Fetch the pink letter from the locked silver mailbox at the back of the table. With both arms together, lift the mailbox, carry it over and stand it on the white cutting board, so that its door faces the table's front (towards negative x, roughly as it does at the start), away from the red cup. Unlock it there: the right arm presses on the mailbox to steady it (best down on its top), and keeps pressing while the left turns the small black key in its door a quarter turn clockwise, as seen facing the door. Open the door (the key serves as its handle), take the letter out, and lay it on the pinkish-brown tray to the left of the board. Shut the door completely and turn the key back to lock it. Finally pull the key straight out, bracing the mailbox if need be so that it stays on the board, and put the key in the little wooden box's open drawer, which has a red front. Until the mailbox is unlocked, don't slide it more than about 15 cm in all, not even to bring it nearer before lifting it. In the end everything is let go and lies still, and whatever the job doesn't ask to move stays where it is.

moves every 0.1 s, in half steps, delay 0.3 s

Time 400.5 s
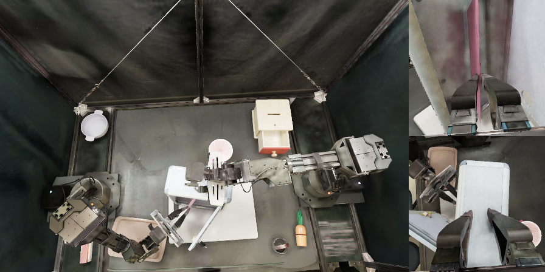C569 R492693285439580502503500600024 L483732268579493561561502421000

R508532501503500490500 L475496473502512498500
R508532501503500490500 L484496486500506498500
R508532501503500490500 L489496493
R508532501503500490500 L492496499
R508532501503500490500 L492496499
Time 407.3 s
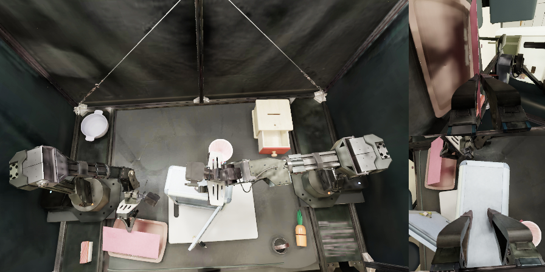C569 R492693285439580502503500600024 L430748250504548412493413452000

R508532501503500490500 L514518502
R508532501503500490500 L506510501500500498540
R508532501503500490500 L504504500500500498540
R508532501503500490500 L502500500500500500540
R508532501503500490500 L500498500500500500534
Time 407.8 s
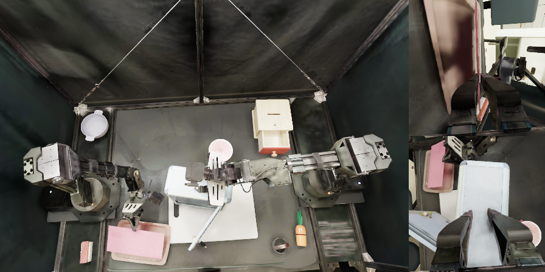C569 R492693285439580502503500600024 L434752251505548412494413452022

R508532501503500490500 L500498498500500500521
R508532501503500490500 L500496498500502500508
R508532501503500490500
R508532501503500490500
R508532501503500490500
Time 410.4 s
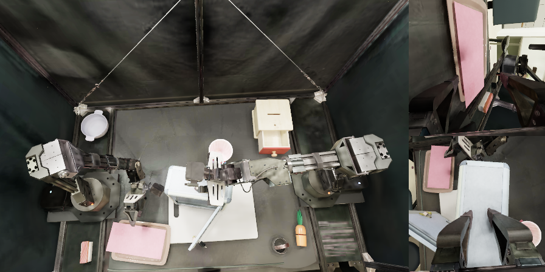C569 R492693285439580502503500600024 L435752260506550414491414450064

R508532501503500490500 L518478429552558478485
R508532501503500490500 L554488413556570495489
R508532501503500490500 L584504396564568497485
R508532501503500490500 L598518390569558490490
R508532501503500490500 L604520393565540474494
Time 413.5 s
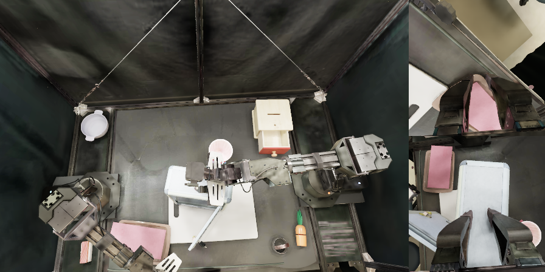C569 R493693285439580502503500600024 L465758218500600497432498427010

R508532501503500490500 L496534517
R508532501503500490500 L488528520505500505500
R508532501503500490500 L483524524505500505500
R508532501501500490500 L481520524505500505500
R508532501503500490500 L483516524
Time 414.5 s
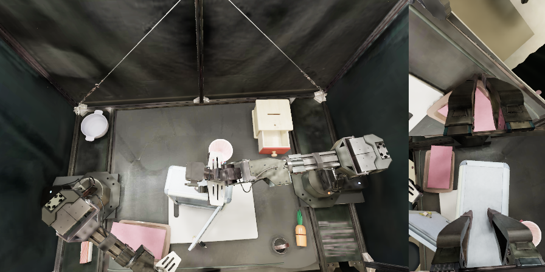C569 R493693285439580502503500600024 L462763220500600497432498427006

R508532501503500490500 L494508515
R508532501503500490500 L495508513
R508532501503500490500 L495508513
R508532501503500490500 L495508513
R508532501503500490500 L497506512
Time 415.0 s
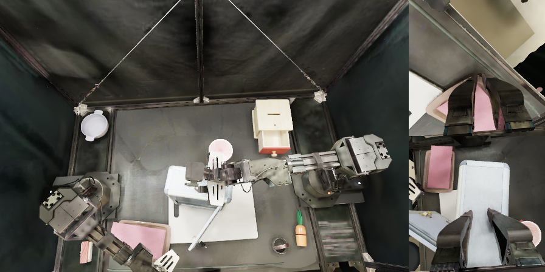C569 R493693285439580502503500600024 L462763221500600497431498427006

R508532501503500490500 L497504508
R508532501503500490500 L499506508
R508532501501500490500 L499504506
R508532501503500490500 L498504504
R508532503503500490500 L498504504
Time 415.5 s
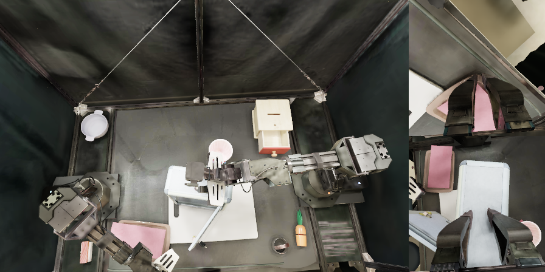C569 R493693285439580502503500600024 L461763221499600497431498427006

R508532501503500490500 L500504504
R508532501503500490500
R508532501503500490500
R508532501503500490500
R508532501503500490500
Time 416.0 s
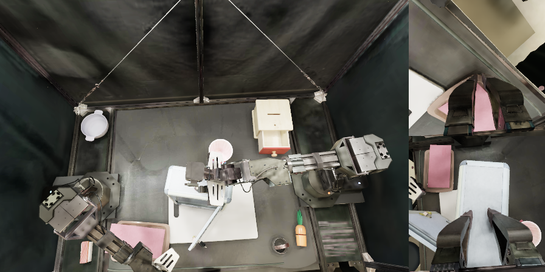C569 R493693285439580502503500600024 L461763222499600497432498427006

R508532501503500490500 L498492498
R508532501503500490500 L495482495500502500500
R508532501503500490500 L483480494500512500500
R508532501503500490500 L475478489500520498500
R508532501503500490500 L448478482498540498500
R508532501503500490500 L423478475498558496500
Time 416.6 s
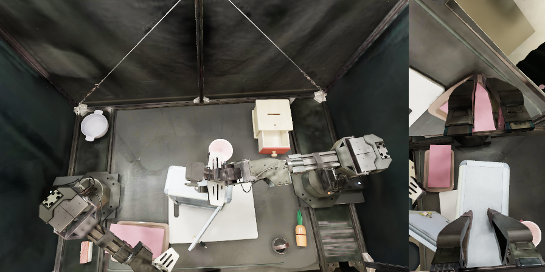C569 R493693285439580502503500600024 L460763223498600499429498429006

R508532501503500490500 L406480471496566496500
R508532501503500490500 L404484473496568496500
R508532501503500490500 L419492477496558498500
R508532501503500490500 L433496480496546498500
R508532501503500490500 L456506483496528498500
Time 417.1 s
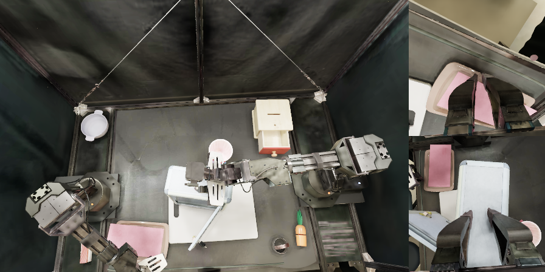C569 R493693285439580502503500600024 L445761221497600500408497461006

R508532501503500490500 L476512485496516498500
R508532501503500490500 L488516487498508498500
R508532501503500490500 L493522489
R508532501503500490500 L492518497
R508532501503500490500 L489508505
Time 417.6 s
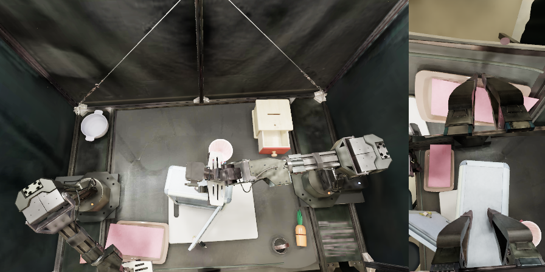C569 R493693285439580502503500600024 L437763220498600499402498481006

R508532501503500490500 L489502509
R508532501503500490500 L491498511
R508532501503500490500 L495494511
R508532501503500490500 L495494513
R508532501503500490500 L499494508
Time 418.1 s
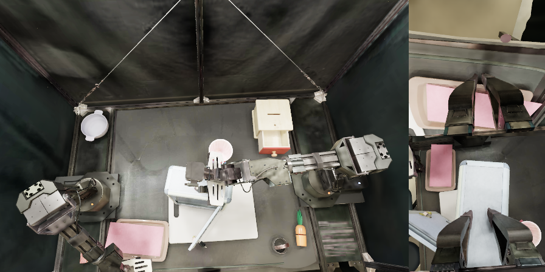C569 R493693285439580502503500600024 L436766222497600500402497483006

R508532501503500490500 L502494500
R508532501503500490500 L502494496
R508532501503500490500 L502494496
R508532501503500490500 L502494496
R508532501503500490500 L501494494
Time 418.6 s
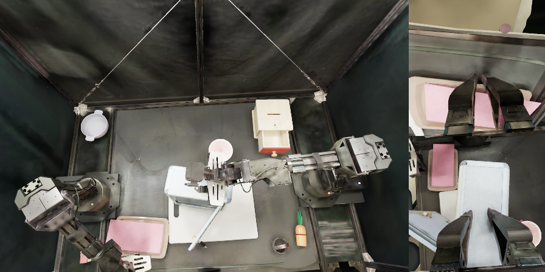C569 R493693285439580502503500600024 L435766224497600500402497483006

R508532501503500490500 L501496494
R508532501503500490500 L500496496
R508532501503500490500 L500496496
R508532501503500490500 L500498496
R508532501503500490500
R508532501503500490500
R508532501503500490500
R508532501501500490500
R508532501503500490500 L499486492
R508532503503500490500 L501470488
R508532501503500490500 L526458481502500498500
R508532501503500490500 L550452478505500495500
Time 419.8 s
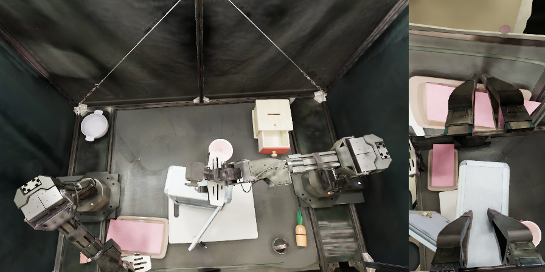C569 R493693285439580502503500600024 L435765224498600500402498483005

R508532501503500490500 L578444481512496497506
R508532501503500490500 L599440488518490498506
R508532501503500490500 L615436499523480503508
R508532501503500490500 L621432504525474507505
R508532501503500490500 L625430504521470506507
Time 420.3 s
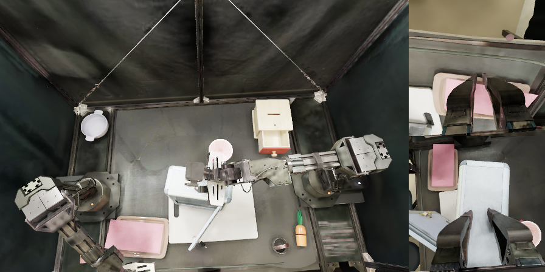C569 R493693285439580502503500600024 L446754220499600505402500482011

R508532501503500490500 L627426503517468504505
R508532501503500490500 L625426498510474497506
R508532501503500490500 L620426496505478489500
R508532501503500490500 L614424495498480482500
R508532501503500490500 L608422495495482476500
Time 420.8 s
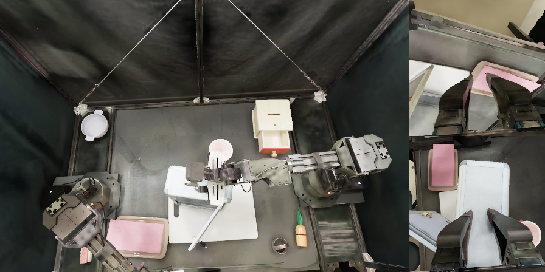C569 R493693285439580502503500600024 L472739219493598519407500463021

R508532501503500490500 L600428512493476479500
R508532501503500490500 L594434525492470483500
R508532501503500490500 L574454550491462495500
R508532501503500490500 L558472566492456503500
R508532501501500490500 L538486570493456511500
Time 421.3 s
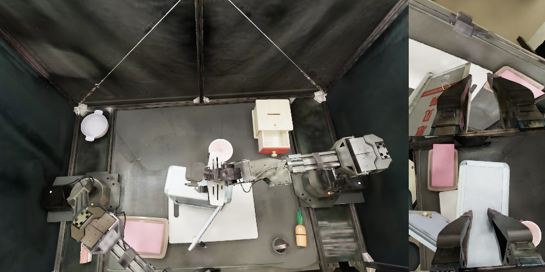C569 R493693285439580502503500600024 L496724219503599515416510447023

R508532501503500490500 L524496566494460515500
R508532503503500490500 L512500555496468515500
R508532501503500490500 L507498545495476513500
R508532501503500490500 L504496532497484508500
R508532501503500490500 L503494524497488506500
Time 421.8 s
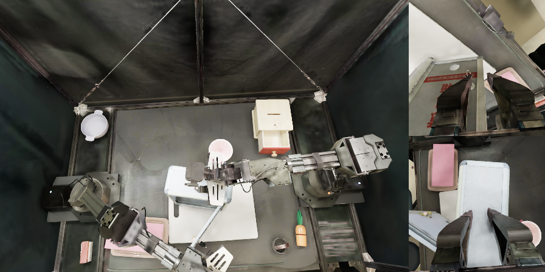C569 R493693285439580502503500600024 L502723232490599510434501425023

R508532501503500490500 L502494514498492502500
R508532501503500490500 L501492508
R508532501503500490500 L502492504
R508532501503500490500 L500492504
R508532501503500490500 L501492506
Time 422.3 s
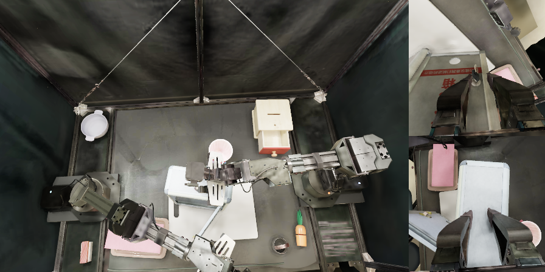C569 R493693285439580502503500600024 L503724236485598508439497421023

R508532501503500490500 L501490506
R508532501503500490500 L501488506
R508532501503500490500 L500488504
R508532501503500490500 L500488502
R508532501503500490500 L500488502
R508532501503500490500 L500492500
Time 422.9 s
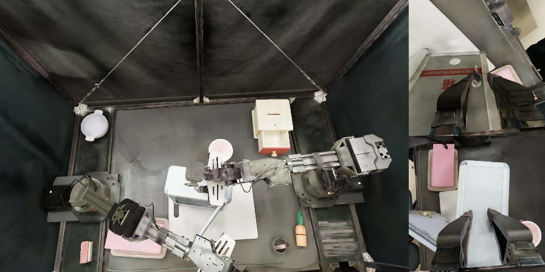C569 R493693285439580502503500600024 L503724236485598509439497420023

R508532501503500490500 L500496500
R508532501503500490500 L502496500
R508532501503500490500 L502496500
R508532501503500490500
R508532501503500490500
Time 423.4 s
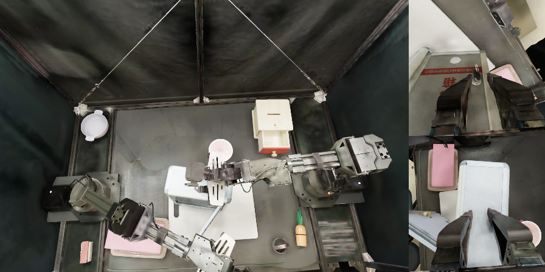C569 R493693285439580502503500600024 L503723236485599508440498420023

R508532501503500490500 L500504500
R508532501503500490500 L500506500
R508532501503500490500 L500504500
R508532501501500490500 L500504500
R508532501503500490500
R508532503503500490500 L500504500
